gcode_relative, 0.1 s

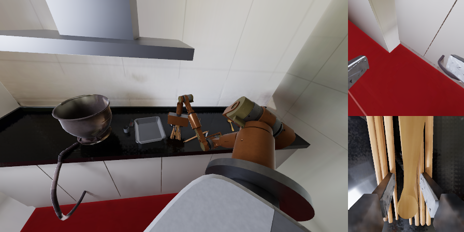R 538 -606 21, 0 0 -100, -83 -55 0, 26. L 667 448 -88, 76 -2 -65, 1 -100 3, 84. Base. Head -47 38. Camera 101 -40 681, 52 -61 -59, -72 -69 7

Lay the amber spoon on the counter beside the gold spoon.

T1 G91 G1 X0.0 Y0.0 Z0.0 A0.0 B0.0 C0.0 S26.1
